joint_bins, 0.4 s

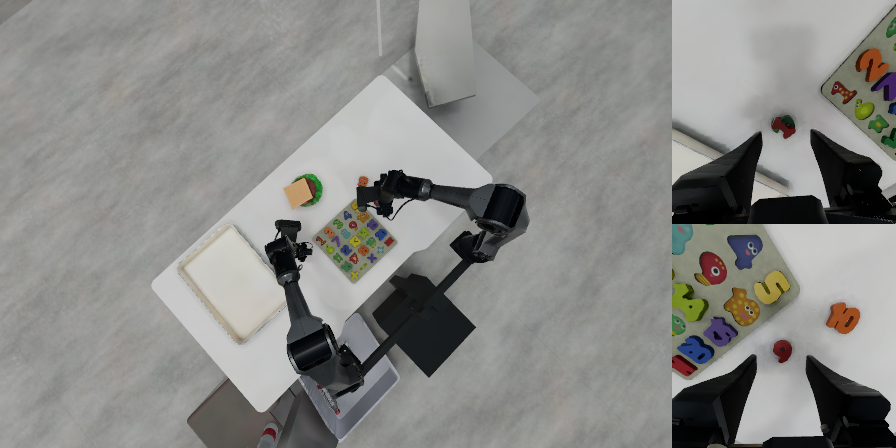R joints 22 110 -70 -2 54 -28, 330 -168 42, 0 0 -100, 78 -62 0, 59. L joints -19 121 -89 0 60 30, 398 181 49, 0 0 -100, -72 -69 0, 60. Camera 290 79 943, 9 -8 -99, -66 -75 0

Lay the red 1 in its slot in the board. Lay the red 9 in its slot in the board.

127 137 131 129 117 135 121 128 130 132 130 123 199 124
